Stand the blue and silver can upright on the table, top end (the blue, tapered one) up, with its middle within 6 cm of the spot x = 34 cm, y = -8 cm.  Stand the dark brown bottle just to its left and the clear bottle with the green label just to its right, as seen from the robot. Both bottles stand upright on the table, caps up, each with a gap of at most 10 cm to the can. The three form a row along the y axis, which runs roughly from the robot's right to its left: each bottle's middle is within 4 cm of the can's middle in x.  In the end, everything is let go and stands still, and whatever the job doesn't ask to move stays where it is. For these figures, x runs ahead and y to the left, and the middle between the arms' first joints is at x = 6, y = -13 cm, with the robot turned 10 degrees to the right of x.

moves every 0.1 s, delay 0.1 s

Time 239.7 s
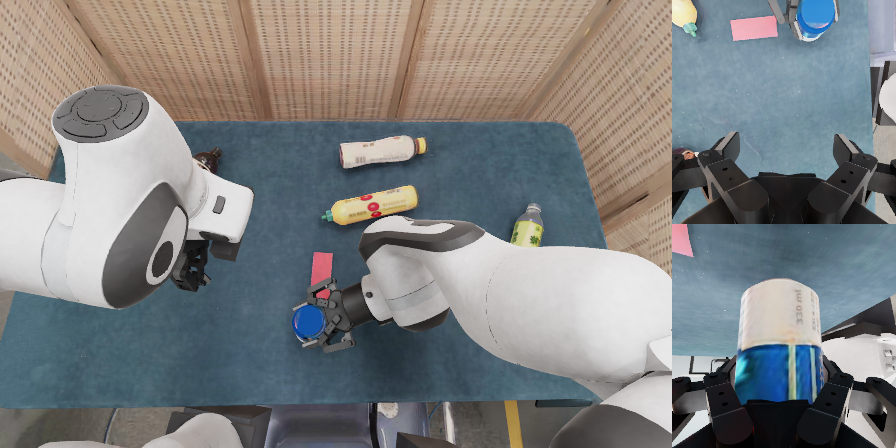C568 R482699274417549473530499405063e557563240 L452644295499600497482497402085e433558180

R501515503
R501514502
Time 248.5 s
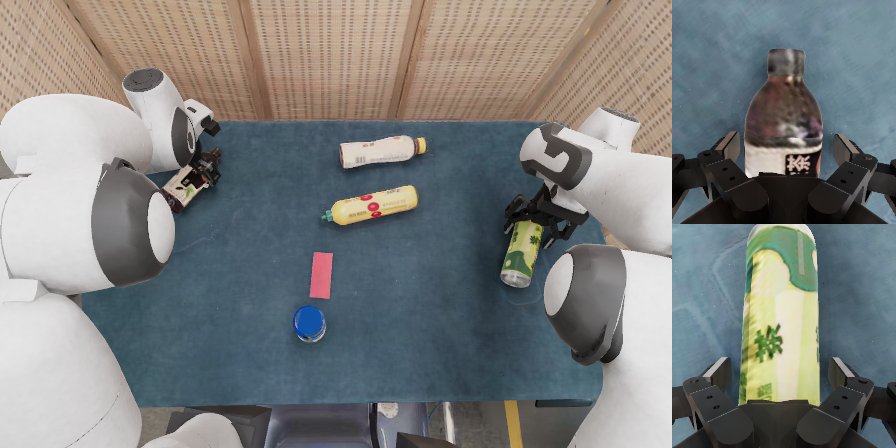C568 R614714329485591461408501539085e579590264 L414716370499600500583500445085e433581279

R500506502 L501506506
R499505501501501501487 L501506506500502499484
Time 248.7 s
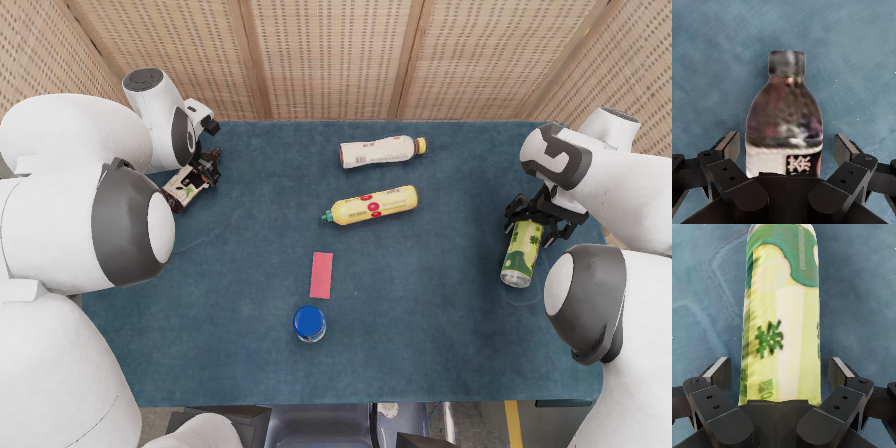C568 R614715329485591461408501539085e579590264 L414716370499600500583500445085e433581279

R499504501501501501487 L501506505500502499484
R499503501501501501477 L500505504500502499474
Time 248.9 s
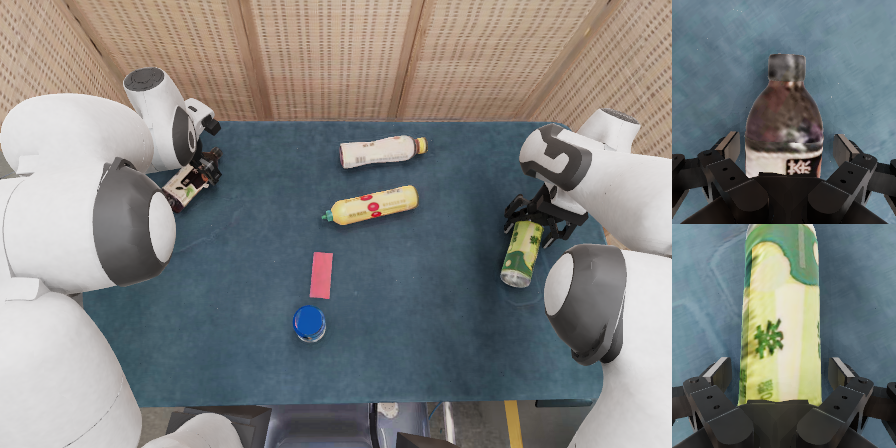C568 R614715329484591462408501540073e579590264 L415716371500600500583500444070e432582280

R500501501500500501489 L499503502500501500488
R501500501500499501481 L499500501500501500480
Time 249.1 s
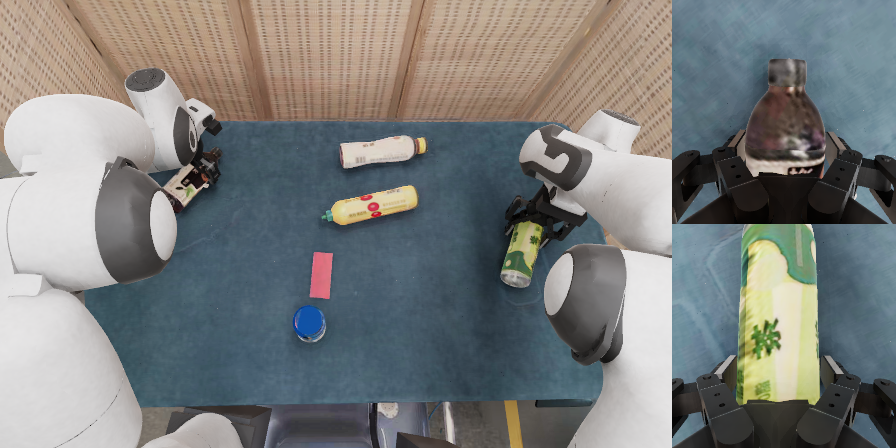C568 R614716329484591463408500540062e579590264 L415718371500600500583500444059e432583280

R501500501500499500490 L499498500500500500490
R501499501500499500460 L500497499500500500460
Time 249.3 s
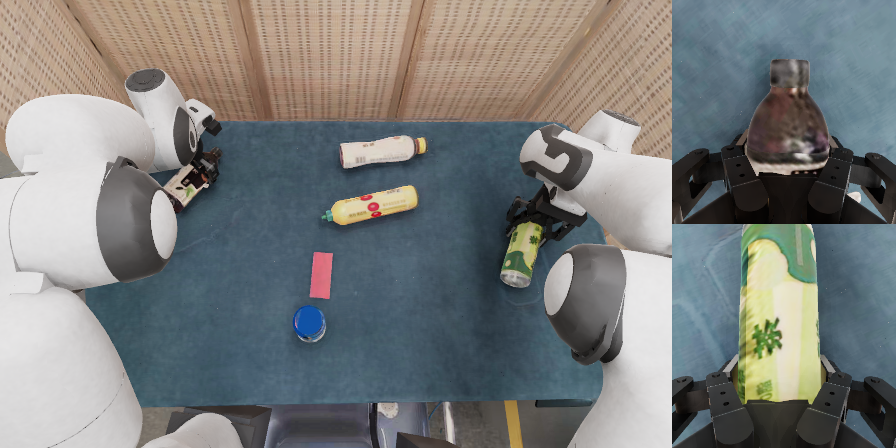C568 R614716329484591463408500540058e579590264 L415718372500600500582500443054e432583281

R501499501500499500460 L500496499500500500460
R501494501500499500460 L500493499500500500460
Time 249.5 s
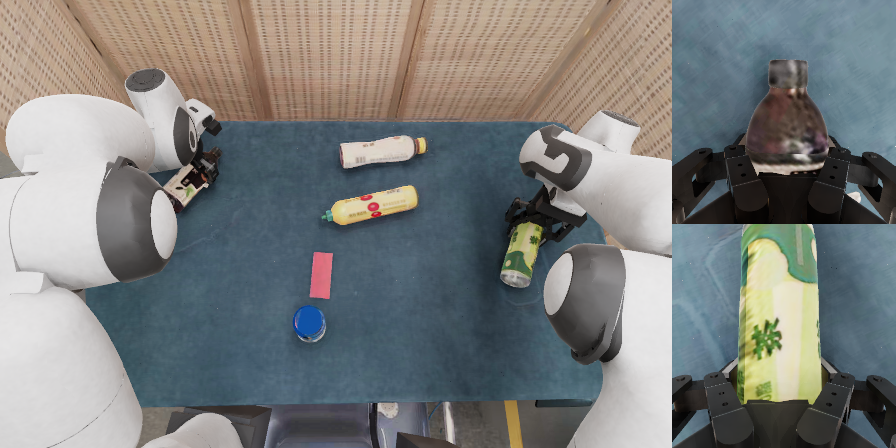C568 R614716329484591462408500540056e579590264 L415718372500600500582500443054e432583281

R501490501500499500460 L500489499500500500460
R501477501500499500460 L500476499
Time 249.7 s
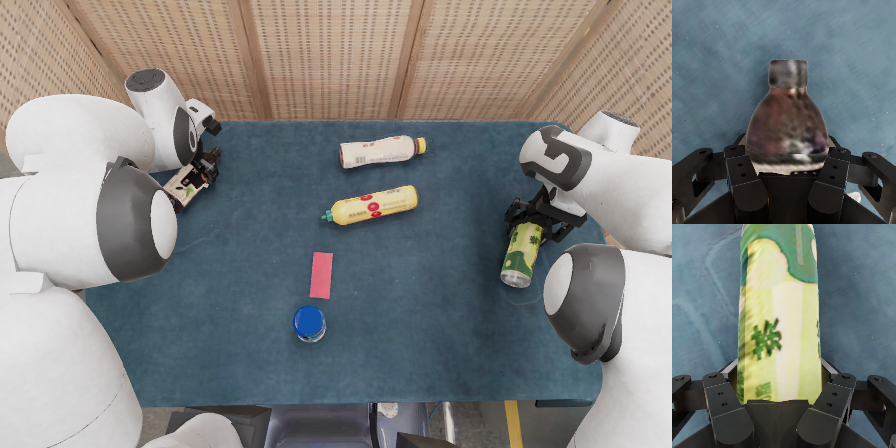C568 R614716329484591462408500540056e579590264 L415718372500600500582500443054e432583281

R501464501 L500463499
R500451501 L500450498
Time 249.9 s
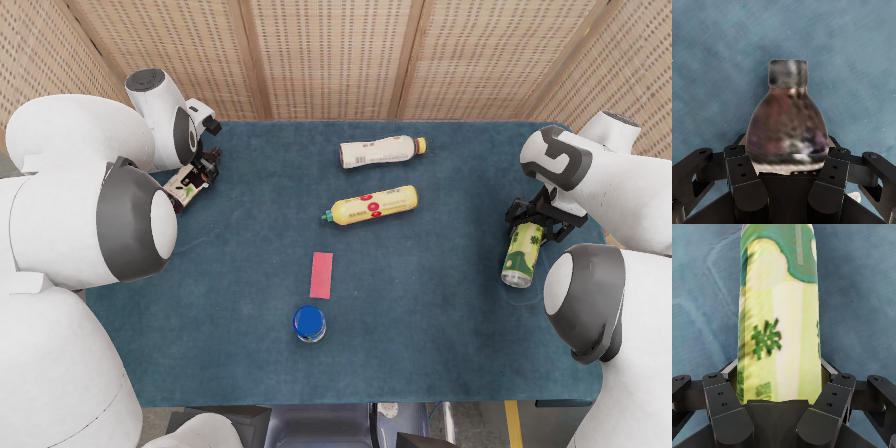C568 R614716329484591463408500540056e579590264 L414717372500600500582500443054e432583280

R498440500 L500441496
R497443499 L500445494
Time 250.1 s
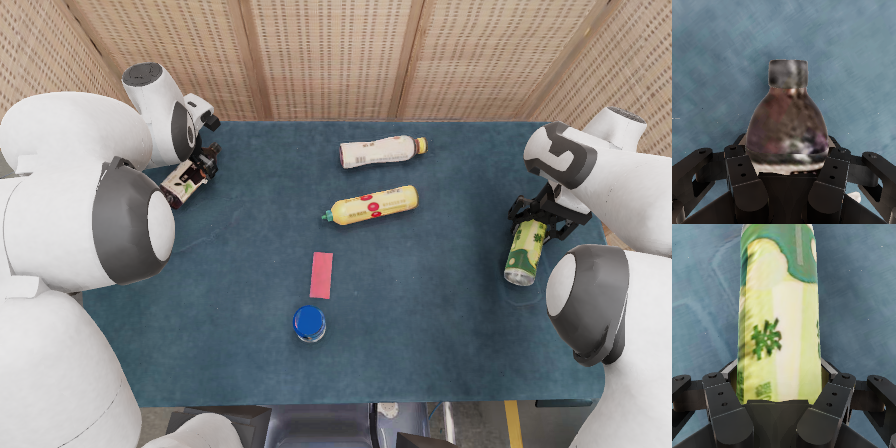C568 R615711330483591463408499540056e579588263 L415711373501600501582500443054e432581278

R497451498 L499453492
R497466496 L498468490
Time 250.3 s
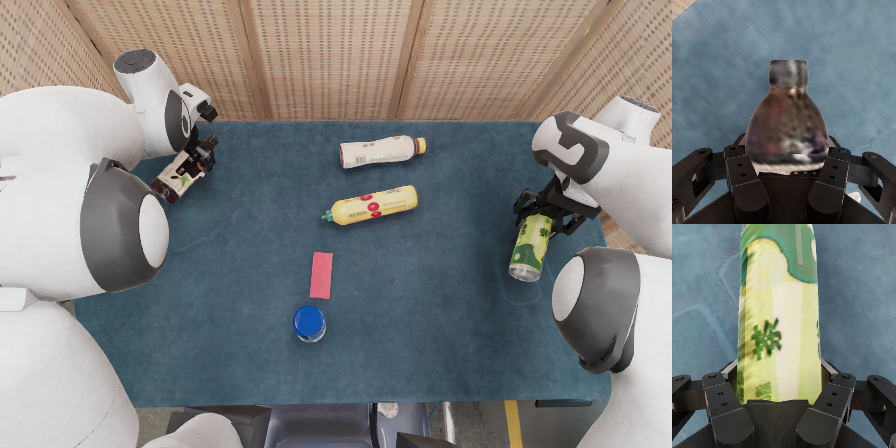C568 R614704331483592464408498540056e579585261 L415705374501600501582500443054e432578276

R498478494 L498480489
R498485493497499499490 L497487488
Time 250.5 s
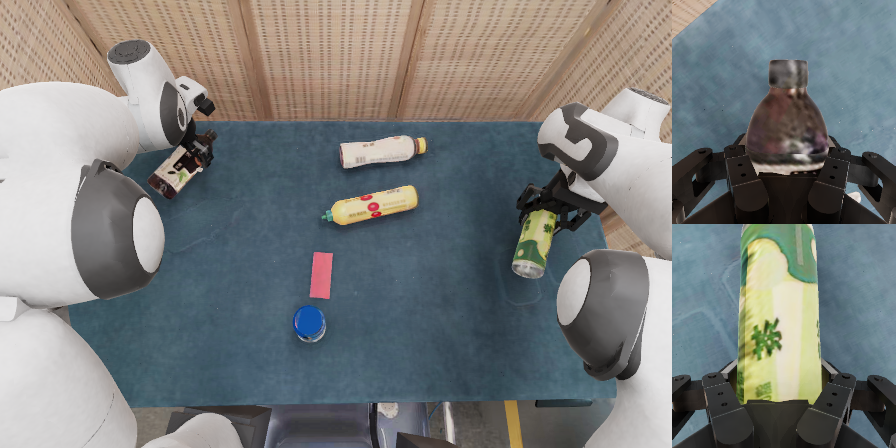C568 R614702331482592465408498540056e578584260 L415703374501600502582500443054e432577275

R498487493497499499490 L498489488
R499487493497499498490 L497489488
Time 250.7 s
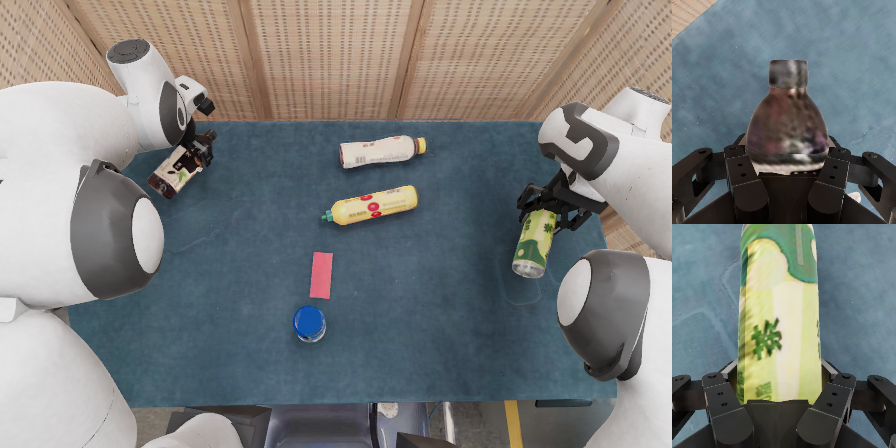C568 R614702331482592464408498540056e578584260 L415703374501600501582500443054e432577275

R500488495 L497488489
R501489497 L498488490
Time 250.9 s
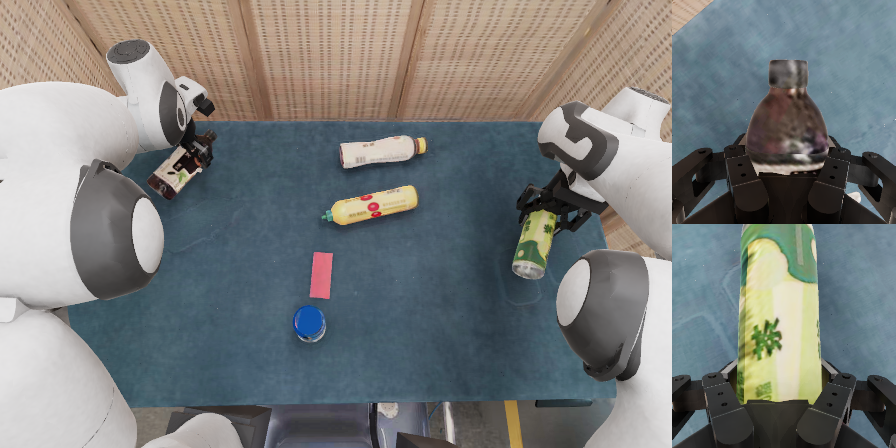C568 R614701330482591463408499540056e578584260 L415703373501600501583499444054e432576275

R501491497 L499488492
R501495498 L500491494
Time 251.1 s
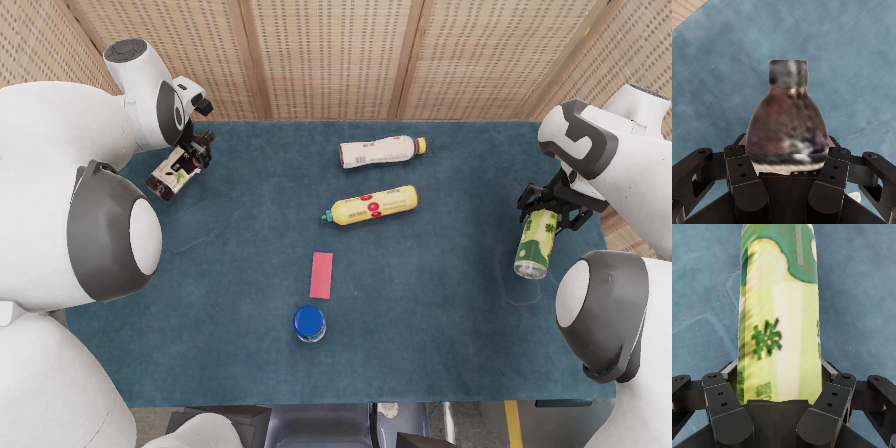C568 R614699330484591462408499538056e577583259 L414701372501600500583499444054e432575274

R501499498 L501496496
R500502498
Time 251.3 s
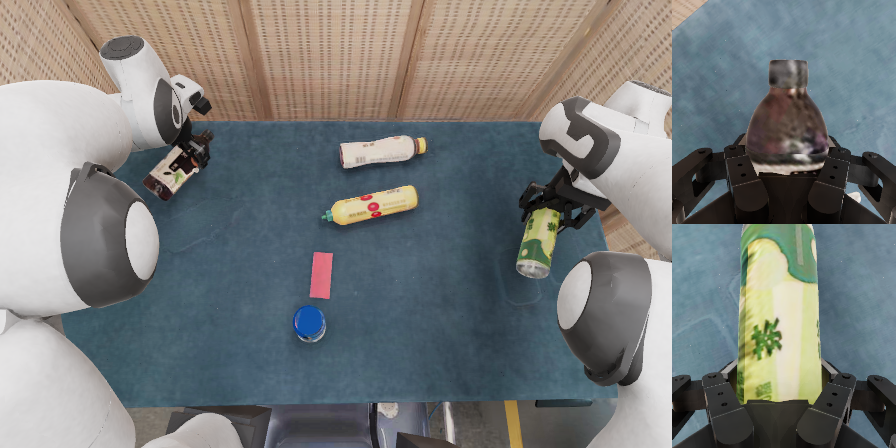C568 R614698330484591462408500538056e577582259 L415699371501600500583499444054e433574273

R499503498 L500503500
R499503499 L499504502
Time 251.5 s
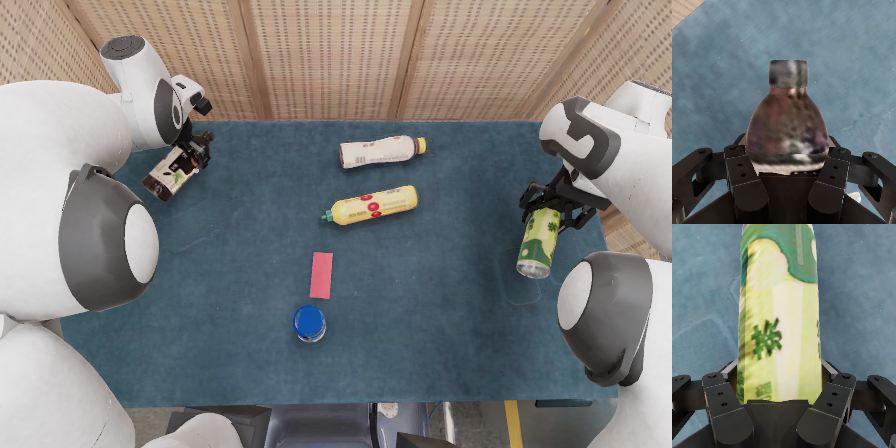C568 R614698329484591462408501539056e577582259 L415699371501600500582499443054e433574272

R499502500 L498503503
L498502504
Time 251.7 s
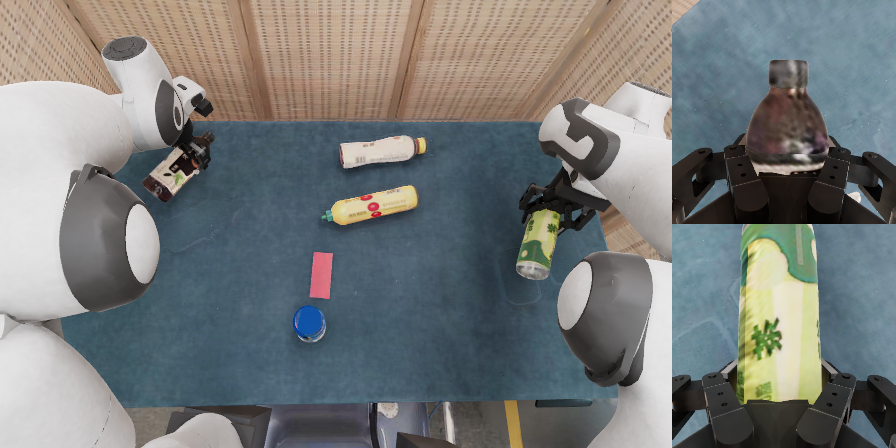C568 R614698329484591461408501539056e577582259 L415699370500600499582499443054e433574272

R500501502 L498502504
R500501502 L499502504
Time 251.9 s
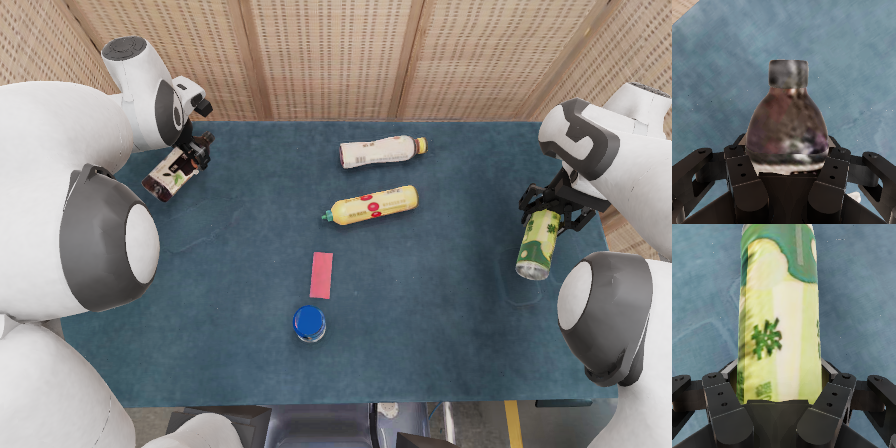C568 R614698329484591461408501539056e577582259 L415699370500600499582499443054e433574272

R500501502 L500502504
L500502505
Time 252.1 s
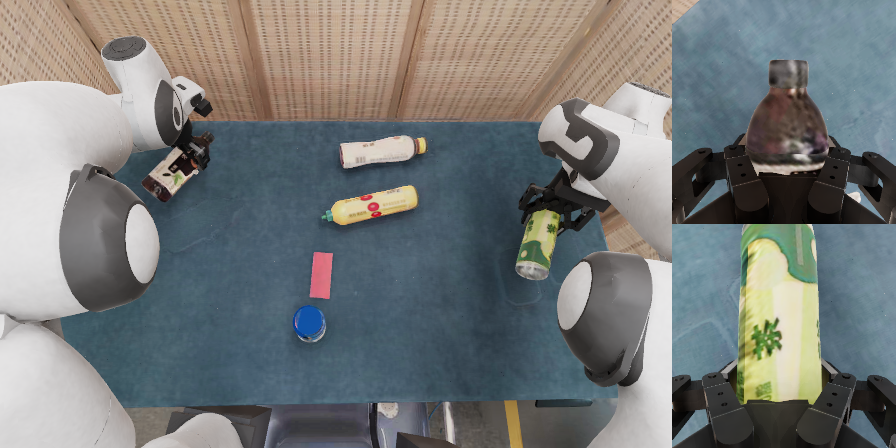C568 R614698329484591461408501539056e577582259 L415699370500600499582499443054e433574272

L500502505
L500502505
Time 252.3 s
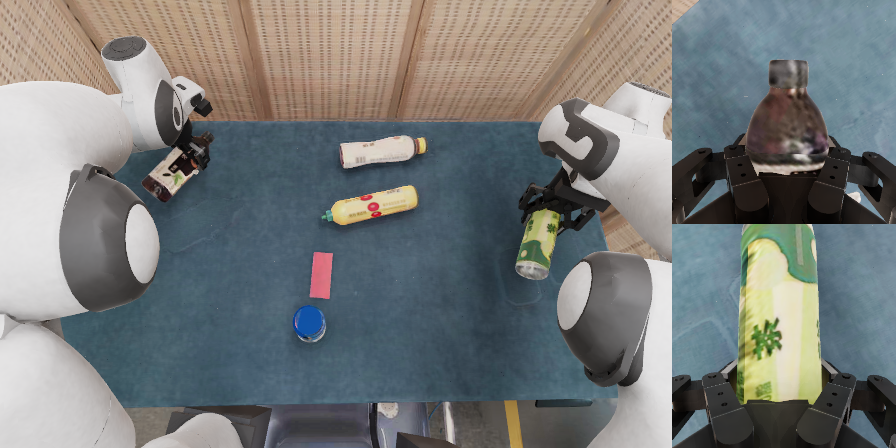C568 R614698329484591462408501539056e577582259 L415699370500600499582499443054e433574272

L500502504
L500502504
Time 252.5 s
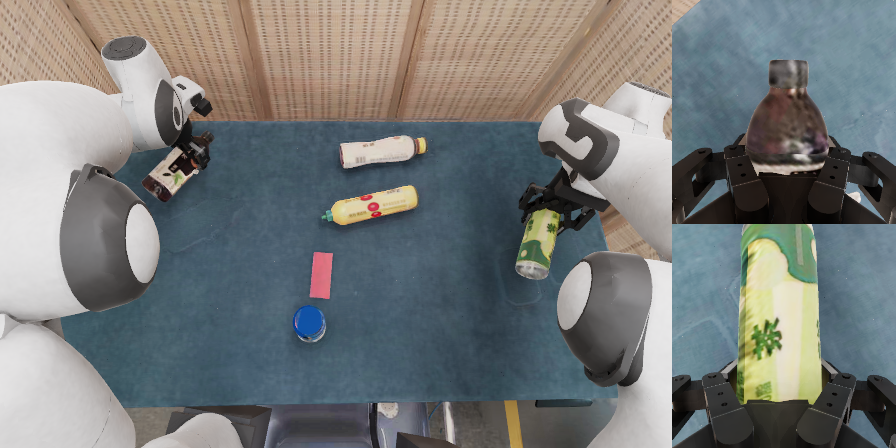C568 R614698329485591462408501539056e577582259 L415699371500600499582500443054e433574272

L500502503
L500501502
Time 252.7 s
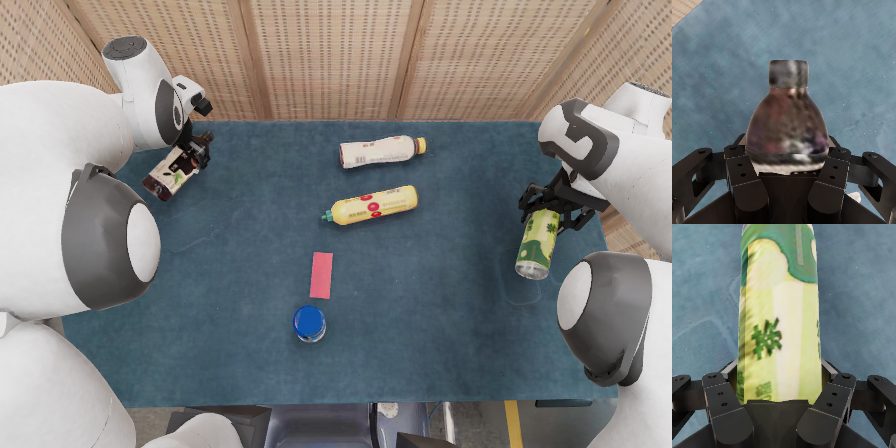C568 R614698329485591462408501539056e577582259 L414700371500600500582500443054e433574273

hold
hold
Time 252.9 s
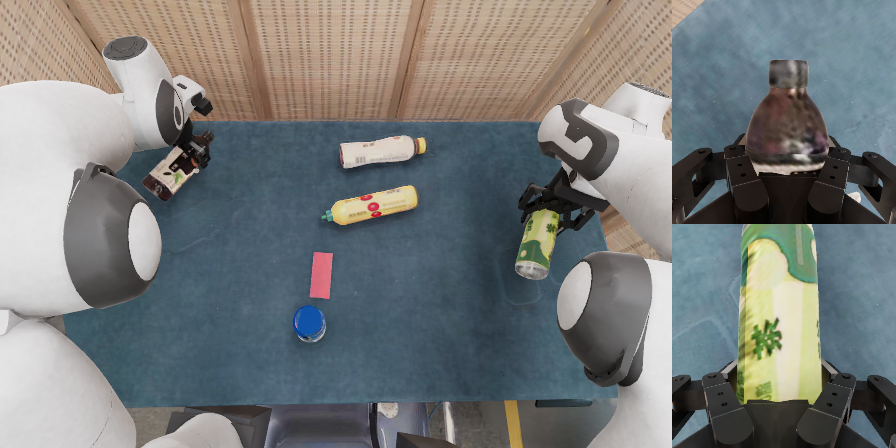C568 R614698329484591462408501539056e577582259 L414700372500600500582500443054e433574273

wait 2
R497495498 L502496496
R494490496501500501490 L503491494
R482478490502497505490 L507482485500502497490
R470468484503493508490 L511472476500503495490
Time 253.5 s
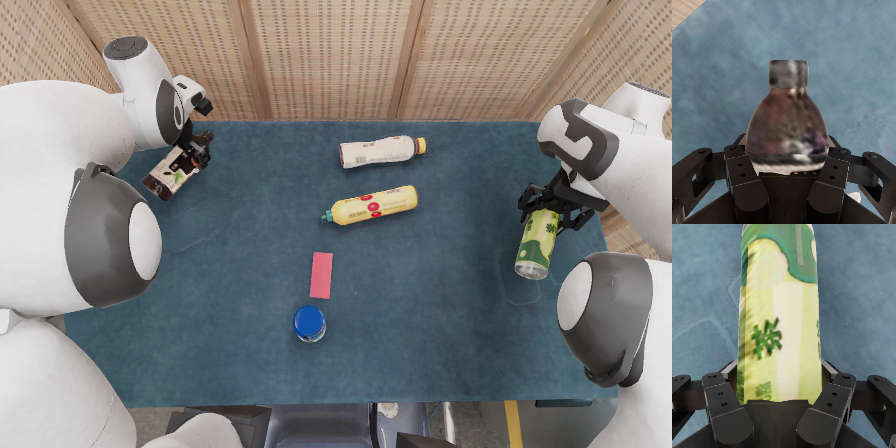C568 R613698329484591462408500539056e577581258 L414700372500600500582500443054e433574273

R456460477507484516490 L517462461499508488490
R445455470511476524490 L523455446499512481490
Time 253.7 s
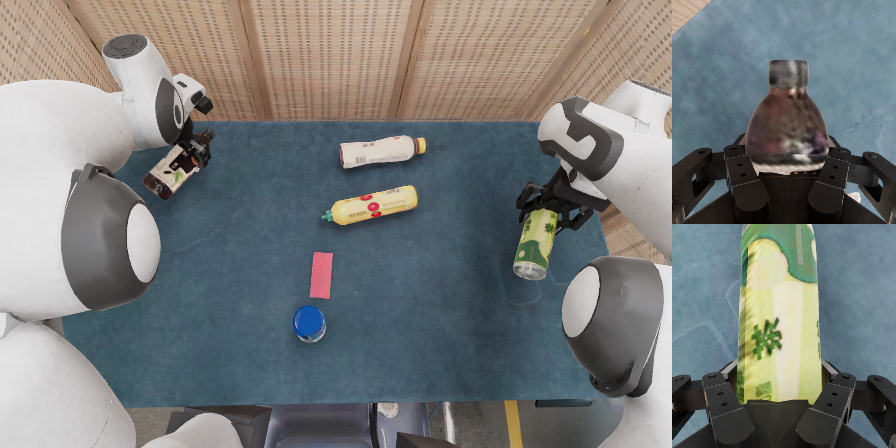C568 R608694328482591463406496534056e576577255 L416697371501600500581499442054e433572271

R438457465514471530490 L527453434499516473490
R435461463517470534490 L527455428500518469490
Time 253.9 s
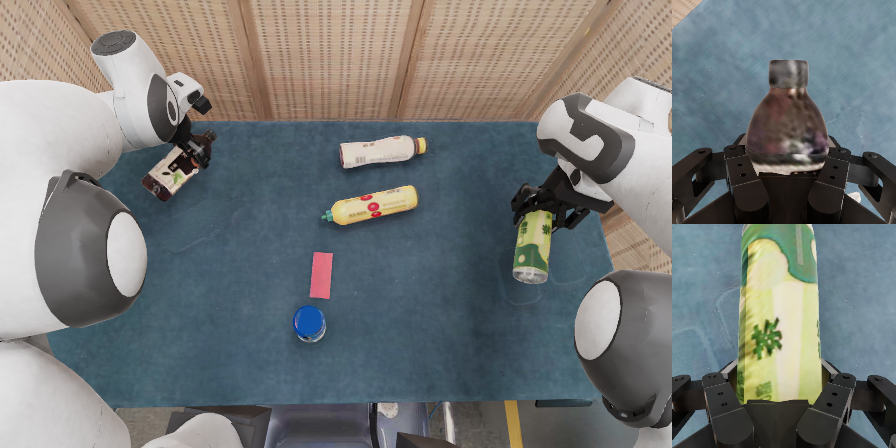C568 R600688324477591464403483519056e575572249 L419691365512599499576490436054e431568265

R436467462520469536490 L529460425502520467490
R437471463521469536490 L531465425504520466490
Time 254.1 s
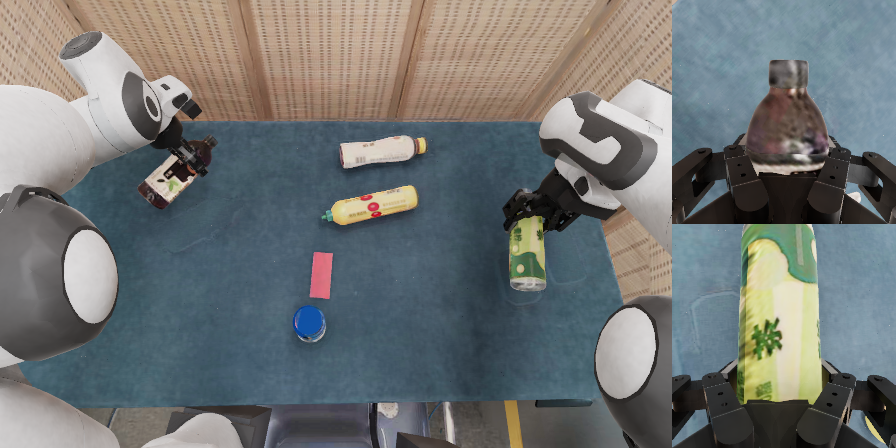C568 R591683318468589467406467502056e574566243 L422686356526596497567479429054e429563259

R437475464523470535490 L534469426507519465490
R436477466525471534490 L537471427509518464490
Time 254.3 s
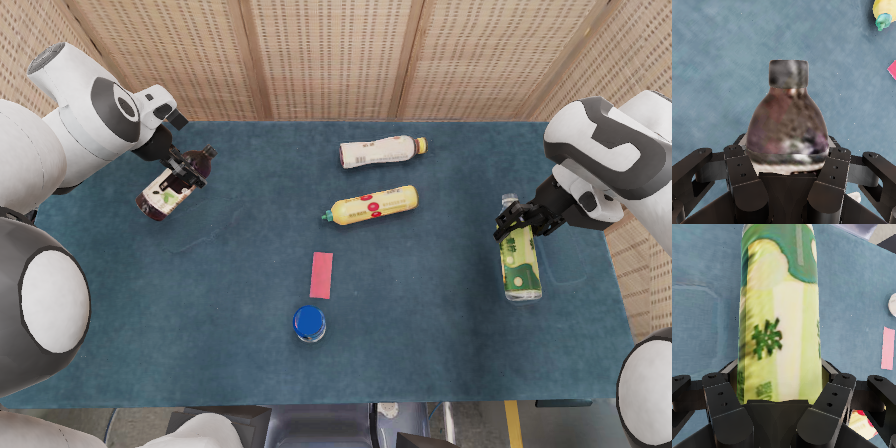C568 R583680313459585468414452483056e573562237 L426682346541591495556470422054e428560253

R436479468527473533490 L538473428511517464490
R436479469529474532490 L539474428512516464490
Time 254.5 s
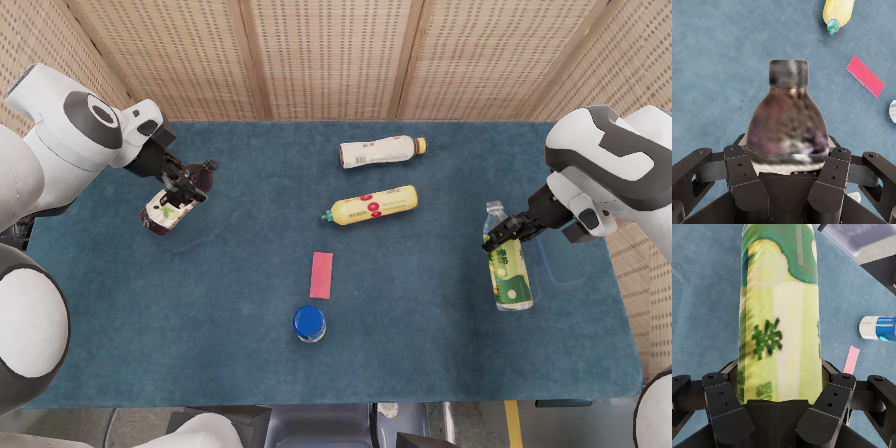C568 R573678308450581471427442464056e572559232 L430680337556583493542465416054e427558249

R437480470531476531490 L539475429514514463490
R438481471532477530490 L539475430516513462490
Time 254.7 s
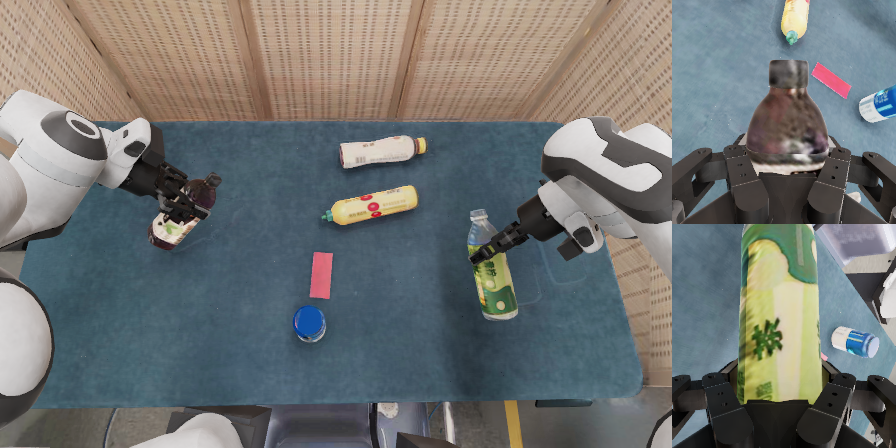C568 R564676302441576473443437447056e571557228 L435678327568573491528463412054e427557246

R439483472534478529490 L538477431518510461490
R439484474535480528490 L537478432519508461490
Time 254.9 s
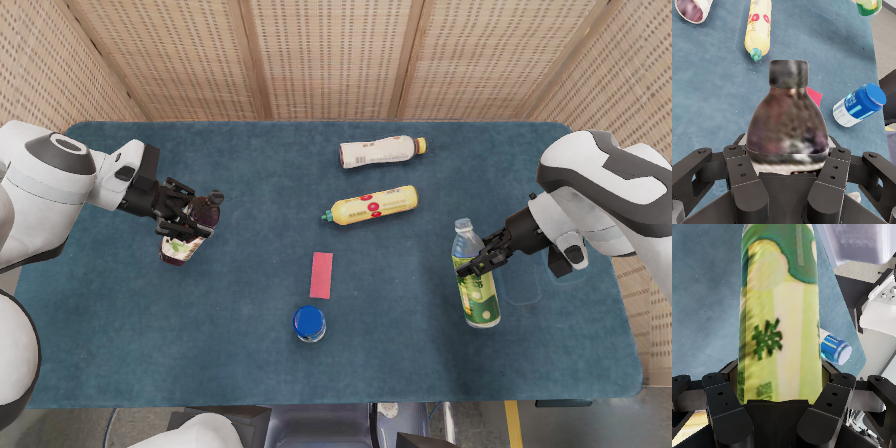C568 R555675297434571475460439432056e569555223 L440677317579560489514465407054e425556244

R440486475536481528490 L537480434520506461490
R441488476537483527490 L537481436520504461490
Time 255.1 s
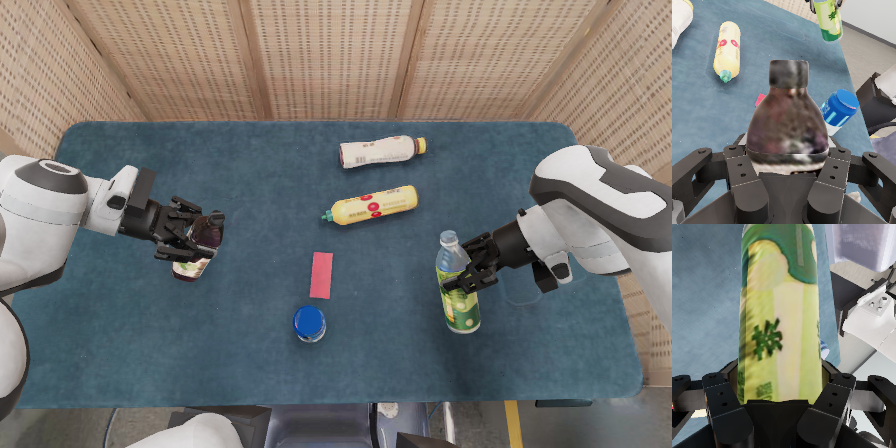C568 R546674292427565477477446419056e568554220 L444676306588546488503471404054e424556243

R442490478538485526490 L537485438521501461490
R442492479538486525490 L536490441520499460490
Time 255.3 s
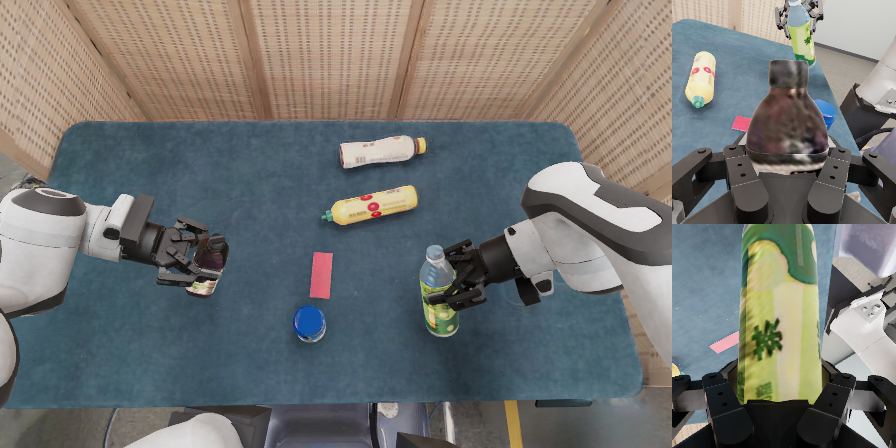C568 R538674287421558480493458409056e566553217 L449674296594532487494480402054e422557243

R438497478537488523490 L535501443517497465490
R435502477536490522490 L534510445514495469490
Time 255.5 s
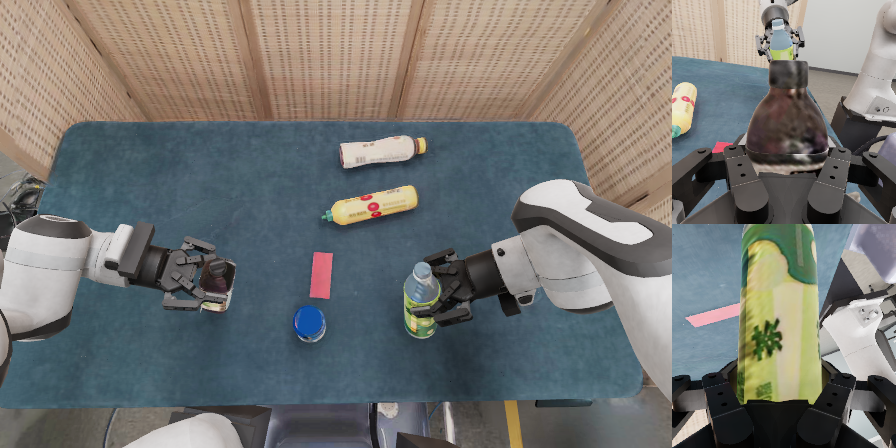C568 R530675282416551482505474403056e565553216 L453675286597518487488489401054e420558246

R441513481527494516490 L528517460510494478490
R449523486519498511490 L522520473506493484490
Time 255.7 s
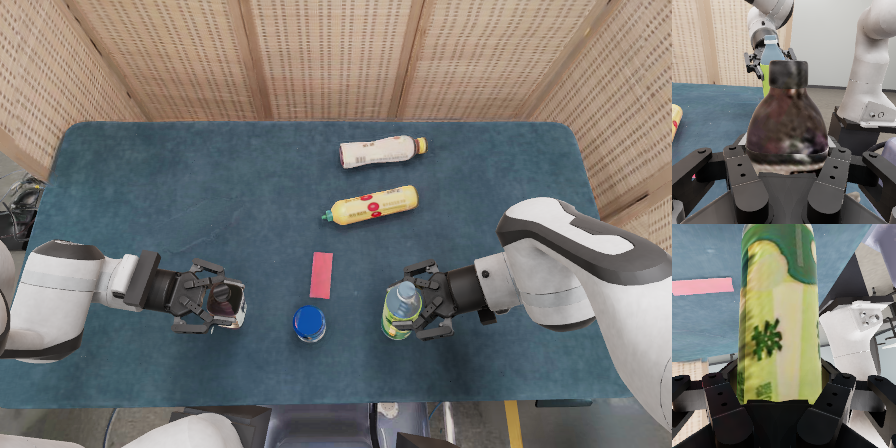C568 R520677277412545484512489401056e564553216 L458679277599509487487496401054e416562250

R467524497512501506490 L514516489504493489490
R481522507508502505490 L509513500503493493490
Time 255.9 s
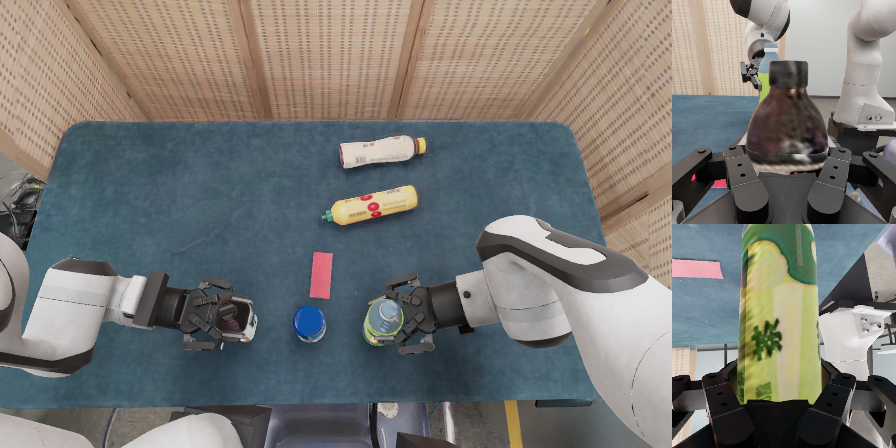C568 R514681272411544485515495401056e563553217 L460683273599504487487497401054e413565255

R491518514505503505490 L506508506503493494490
R496515519504504505490 L505505509503493495490
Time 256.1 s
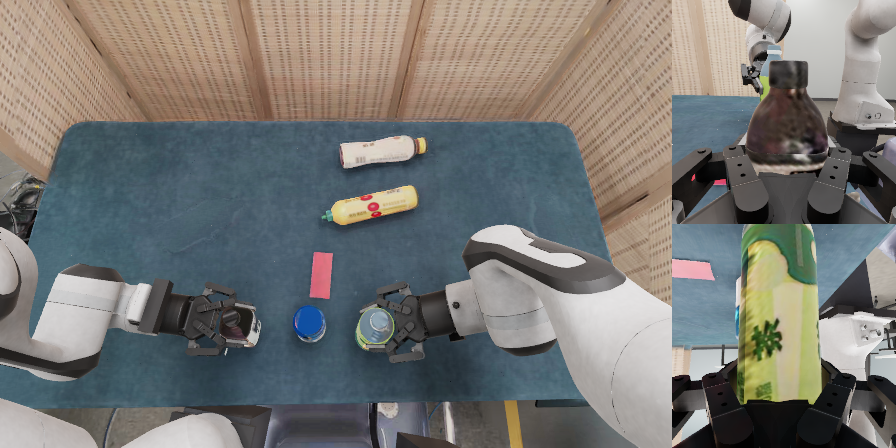C568 R513684271412544485515496401056e563553219 L460685272599504487487497401054e412567257

R496511520504504505490 L505503510503493495490
R496508522504504505490 L505502509503493495490
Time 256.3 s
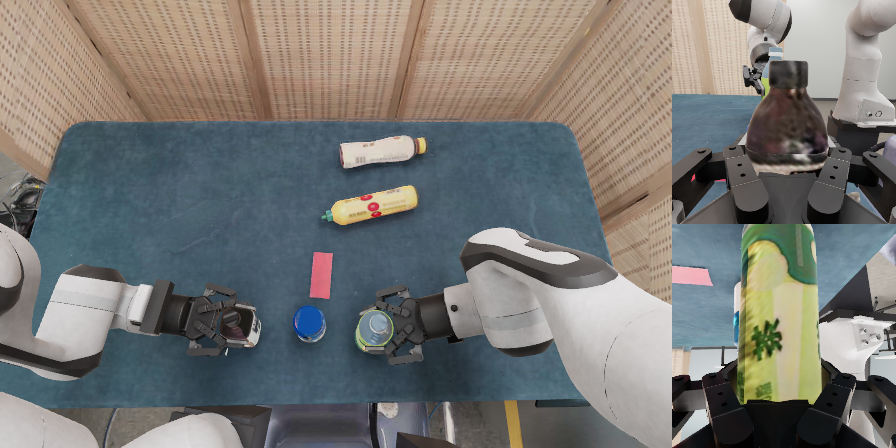C568 R513687270411544485515496401056e563554221 L460687273599504487487497401054e411568258

R496506523504504505490 L506502508503493495490
R496505523504504505490 L507502507503494495490
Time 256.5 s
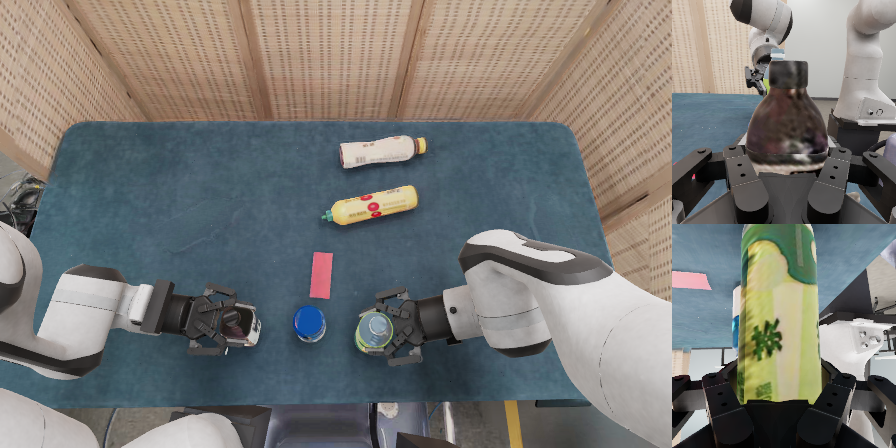C568 R513688270411544485515496401056e563555222 L459688273599504487487497401054e411569259

R496505523504504505490 L507501507503494495490
R496505523504504504490 L507501507503494495490
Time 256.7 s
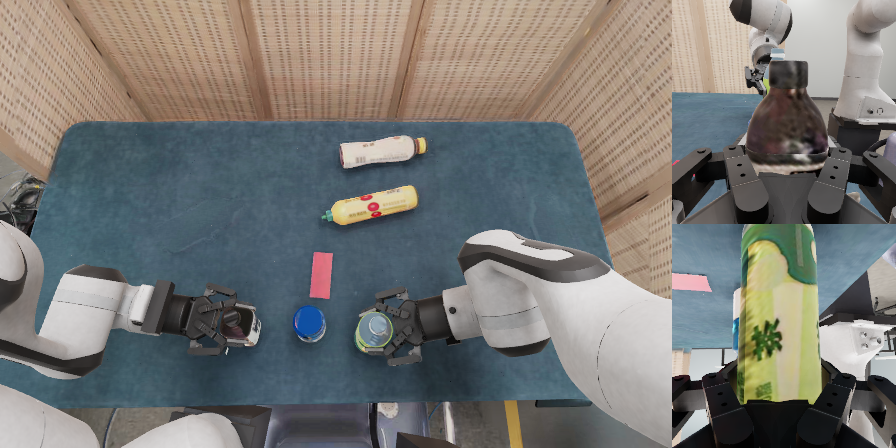C568 R513688270411544485515496401056e563555223 L459688273599504487487497401054e410569260

R496503523504504504490 L507501507503494495490
R495502523504504504490 L507501507503494495490
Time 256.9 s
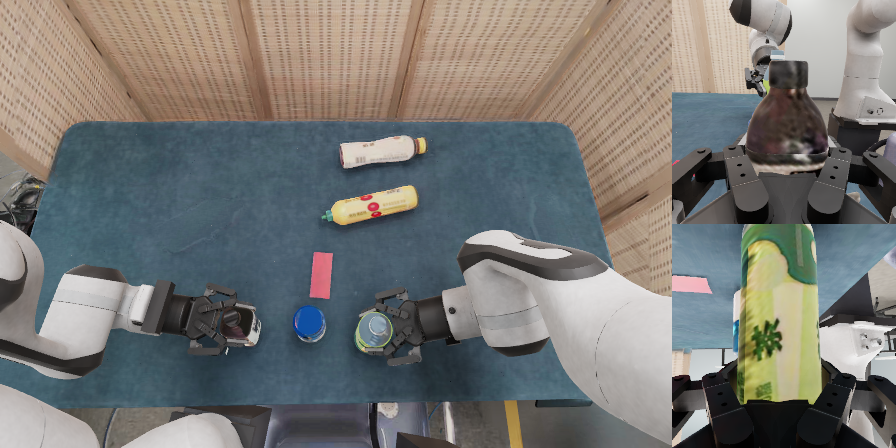C568 R513689270411544485515496401056e563555224 L459688273599504487487497401054e410569260

R495500522504504505490 L507501507503494495490
R495499522504503505490 L507501507503494495490
